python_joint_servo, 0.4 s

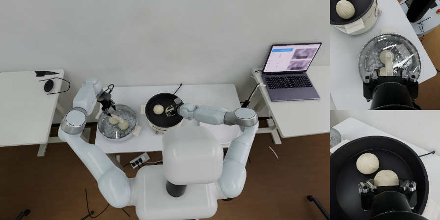R joints 22 58 -84 85 103 -23 20, 615 -39 109, 47 32 -82, 57 -82 0, 83. L joints -40 -51 105 -51 -34 -27 69, 577 374 185, -7 -17 -98, -90 44 -1, 51. Camera -109 46 1375, 50 -3 -87, -6 -100 0
right.servo_j([0.378, 1.016, -1.460, 1.478, 1.804, -0.410, 0.355])
right.gripper.move(0.083)
left.servo_j([-0.701, -0.887, 1.826, -0.893, -0.586, -0.472, 1.207])
left.gripper.move(0.051)

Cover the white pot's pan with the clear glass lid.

right.servo_j([0.488, 0.968, -1.467, 1.573, 1.879, -0.462, 0.386])
left.servo_j([-0.619, -0.911, 1.835, -0.875, -0.571, -0.458, 1.128])
left.gripper.move(0.050)
